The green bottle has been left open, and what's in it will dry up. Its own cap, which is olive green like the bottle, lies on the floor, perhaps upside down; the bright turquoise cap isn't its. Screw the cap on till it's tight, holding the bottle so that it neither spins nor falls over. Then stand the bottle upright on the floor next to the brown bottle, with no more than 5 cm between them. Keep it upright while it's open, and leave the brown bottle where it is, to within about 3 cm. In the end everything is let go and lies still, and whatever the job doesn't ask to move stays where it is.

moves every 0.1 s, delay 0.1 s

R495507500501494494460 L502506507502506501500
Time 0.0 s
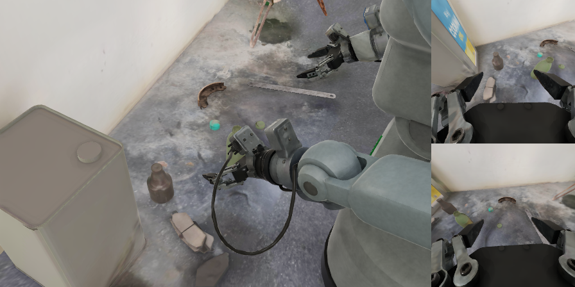C546 R554667486425557533541501591102e690593431 L498668401441557557569499573102e601592297

R489513499501489489460 L504513513504512501500
R483512501502486488464 L504519513504515501500
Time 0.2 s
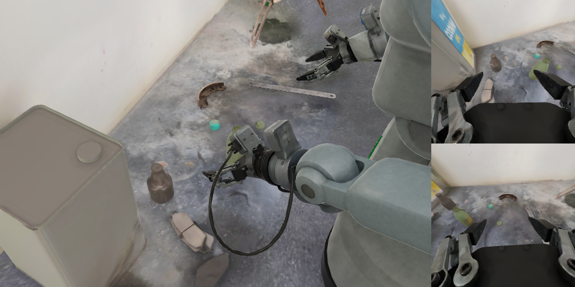C546 R553670486428562529536498593082e689594435 L498669403444555562573498568102e598593296

R483512501502486488483 L503519513503515501500
R484513502503486488494 L503520513503514501500
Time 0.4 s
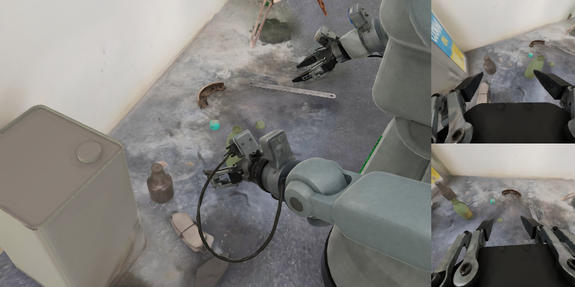C546 R550674486431569523526494596059e687598443 L499672406450552570580497560102e592594294

R484513500502486488500 L504519514504514501500
R484514500502487487500 L504520513504514501500
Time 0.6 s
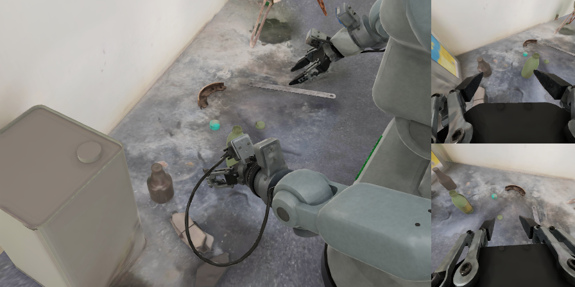C546 R548677485436575517516491598056e683601454 L500675410458549576586496551102e586596293

R483513501502487487500e460468646 L503519513504514501500
R487516503504483486500 L503519514504514501500
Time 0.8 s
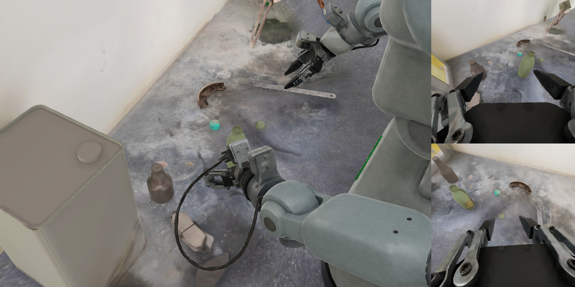C546 R544679485442580512508491599056e677599474 L501679413466546582591495541102e581599293

R488517503505483486500 L503520514504515501500
R486516503504485486500e421459581 L503520514503515501500
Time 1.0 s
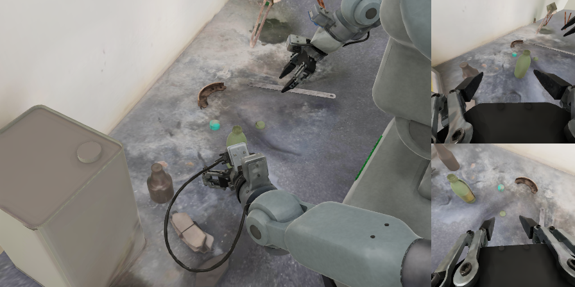C546 R542683484449586507495490599056e665591500 L502682416474543587595495531102e574602295

R486515505504485486500e415457566 L502520513503514502500
R486516509505484485500e410455553 L503518514504514502500
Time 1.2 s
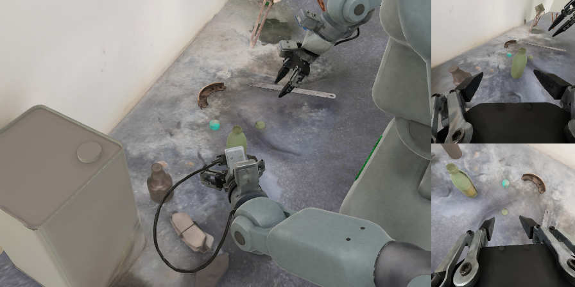C546 R540686482456590502485490598056e651585513 L503685419484540590598495520102e568605297

R486517513505484484500e405453541 L503520513504514501500
R484517513505483485500e404454527 L501520513503514501500
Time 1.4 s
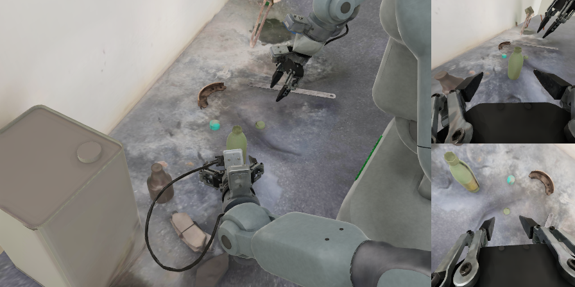C546 R538690482465594499475492596056e635577522 L505688423493536593599496509102e563608300

R484516516506484486500 L501520514503514501500
R487518514505486486500 L502518515504514501500
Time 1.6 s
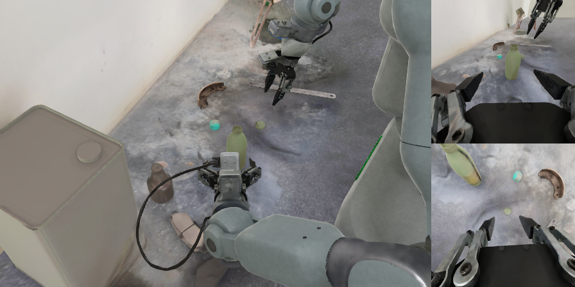C546 R535693482476597497462493592056e616569527 L505692425503534594600497498102e556612305

R489520510504487487500 L502518514504513501500
R493513510503492493500 L499513508502508501500
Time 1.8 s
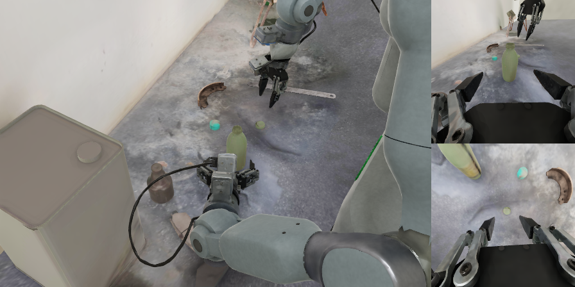C546 R533697483486599497452496588056e601564527 L506694429513531594599498487102e551615311

R497511509503496495500e467487492 L499510505501505500500
R501514505501496495500e468489490 L502508504501505500500
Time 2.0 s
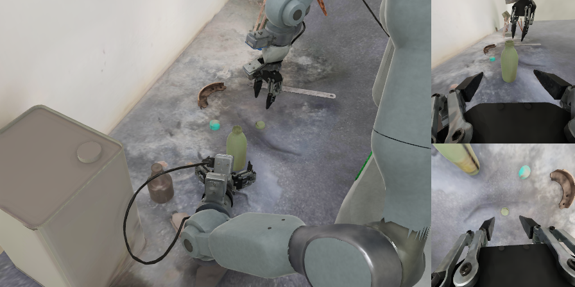C546 R532700484490600498448496585056e592562525 L506697430517529594598499482102e547617315

R498512503501495496500 L501506505501504500500
R500511507502497497500 L500505504501503500500
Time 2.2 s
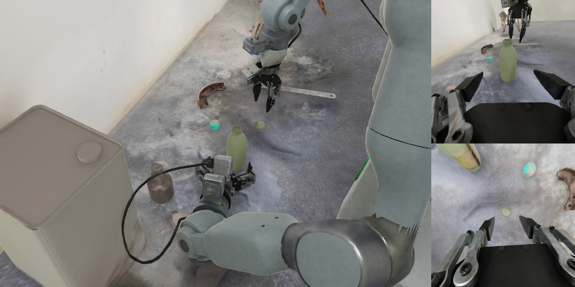C546 R531702484494600498445498584056e586560523 L507698431521529594598499479102e545617317

R500509503501497497500e477493490 L501504503501503500500
R501508501501497497500e474490489 L501504503
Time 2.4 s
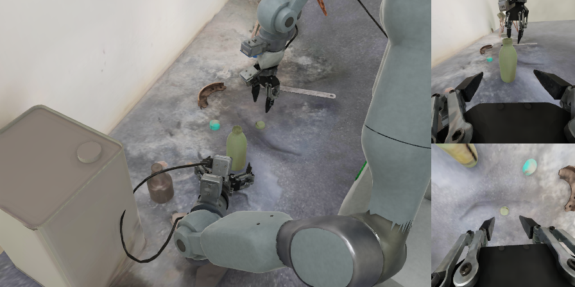C546 R531704484496600499443499582056e582560521 L507699432523528593597500477102e544618319

R499507505502497498500 L500504503500502500500
R500508504501498498500 L502504503501503500500
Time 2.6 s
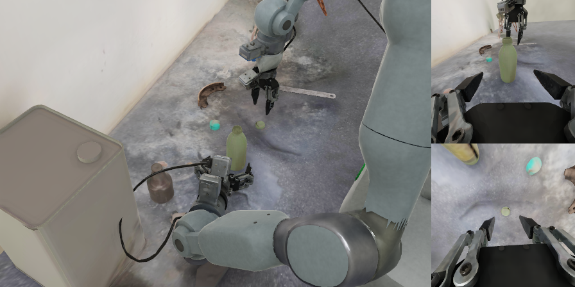C546 R531706484498600499442499581056e578558519 L507699432524528593597500475102e543619321

R500507502500498498500e480494489 L501503503e500505511
R500504501e482492491 L500502501e503504507
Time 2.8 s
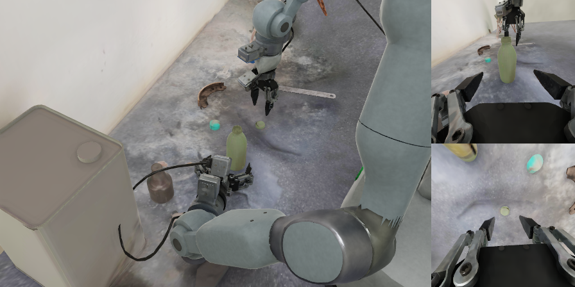C546 R531707485499600499441500580056e575558518 L507700433526527593596500473102e542619322

R500501505
R501500503 L500502498
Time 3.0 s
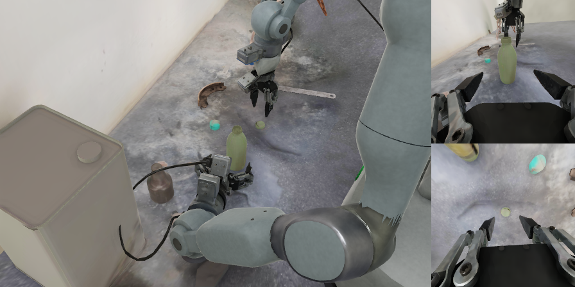C546 R531708485500600499440500580056e572557516 L507700433526527593596500473102e543620323

L501502499
L501502499
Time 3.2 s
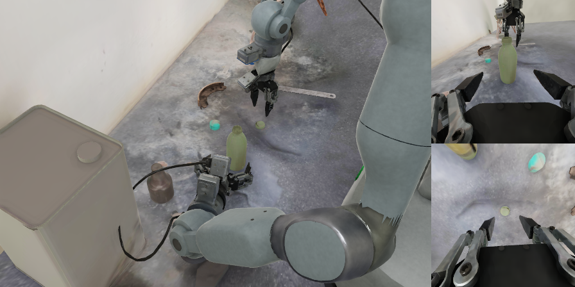C546 R531708485500600499440500580056e572557516 L507700433526527593596500473102e543620323

hold
hold
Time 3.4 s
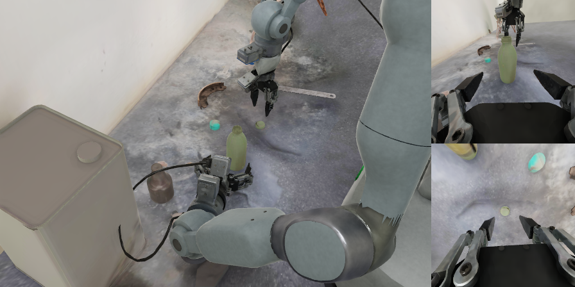C546 R531708485500600499440500580056e572557516 L507700433526527593596500473102e543620324

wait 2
R501512500 L504507513
R502523500 L508513524
R504522500e488511488 L508509525
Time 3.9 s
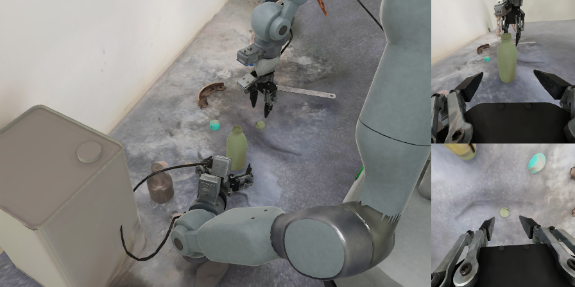C546 R531710485499600499440500580056e571558515 L508702436526527593596500473102e543621326

R504518500e487507488 L505507519
R501515503 L503507517
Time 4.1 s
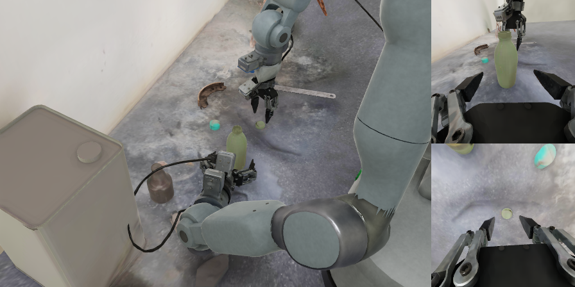C546 R532715484499600499440501580056e569561513 L510704440526527593596500473102e543622330

R502514503 L505506518
R502511500 L503504513
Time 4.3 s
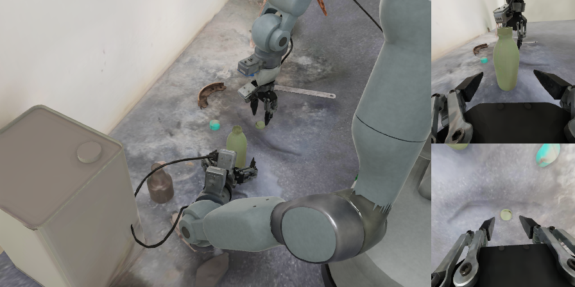C546 R532717485499600499440500580056e568562511 L511706444526527593596500473102e543623333

R501508499 L501503510
R501506500 L501502509
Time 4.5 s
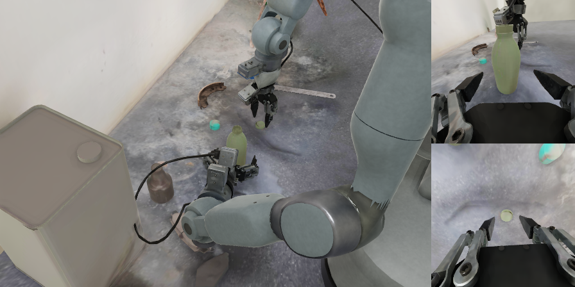C546 R532719485500600500440500580056e568564511 L512707446526527593596500473102e543624335

R501505501e493500494 L501501509
R501504500e492500494 L501501508
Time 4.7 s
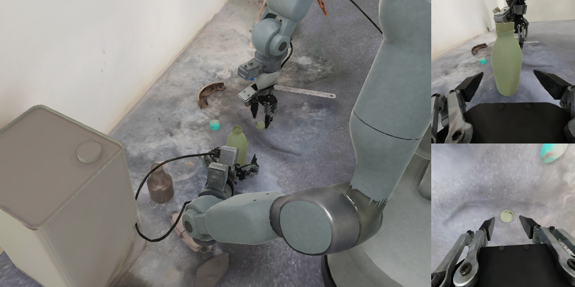C546 R532720485499600499440500580056e567564510 L512707448526527593596500473102e543624336

R500503502 L501501508
R500504502 L501501509
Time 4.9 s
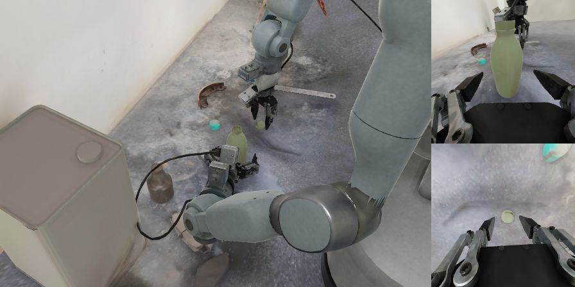C546 R532721485500600499440500580056e566564509 L512708449526527593596500473102e543624337

R500504500 L501501507
R501502499 L500500504
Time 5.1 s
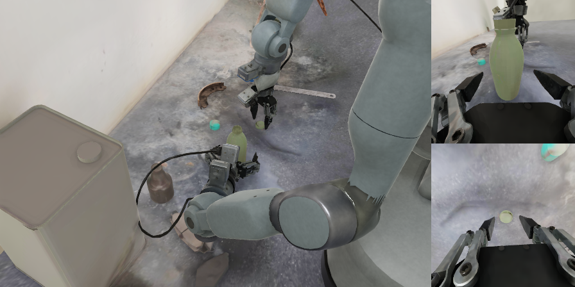C546 R532722485499600500440500580056e566565509 L513708451526527593596500473102e543624338

L499499502
L499499501
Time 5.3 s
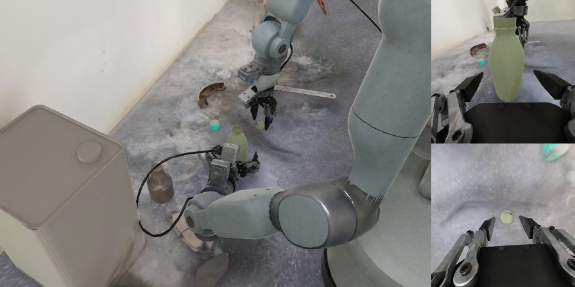C546 R532722485500600500440500580056e565565509 L513708451526527593596500473102e543625339

L499499501
L499499501
L499499502
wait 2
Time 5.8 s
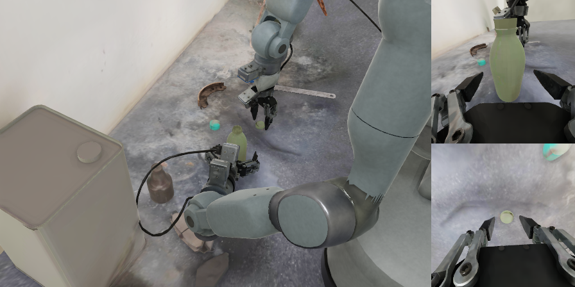C546 R532722485500600499440500580056e565565509 L513708451526527593596500473102e542625339

hold
hold
R500501500500500500460 L500499500500501500460
